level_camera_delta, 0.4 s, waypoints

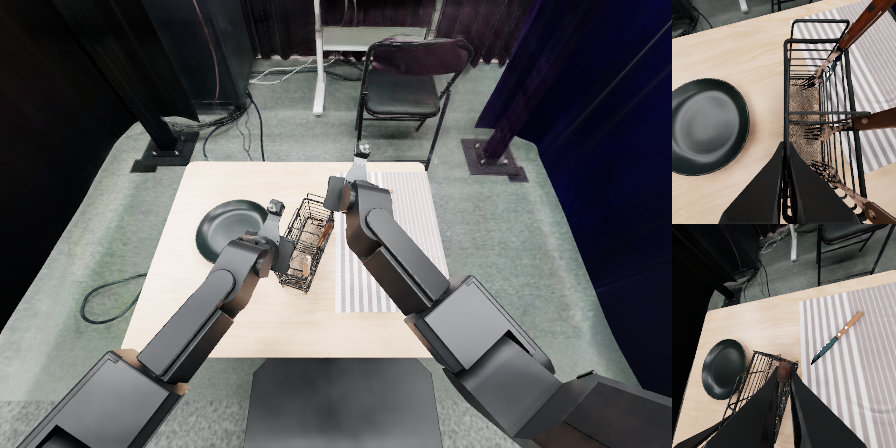R 12 492 367, -24 72 65, 95 32 1, 11. L -122 567 271, 18 81 55, 95 0 -31, 5. Base. Camera 695, 0 87 50, 100 0 0

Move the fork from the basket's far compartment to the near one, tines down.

R498485486497501498489 L501500500500500500495
